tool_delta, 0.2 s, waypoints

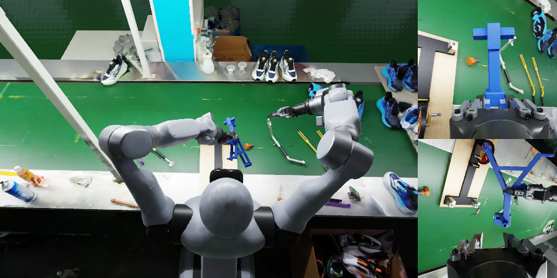R 283 866 679, -71 66 26, -70 -61 -36, 38. L 123 994 629, 54 78 32, 81 -59 5, 34. Camera 1330, -1 84 54, 100 1 0

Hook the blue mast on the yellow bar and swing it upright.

R499500500500500500500 L514551508491503510466
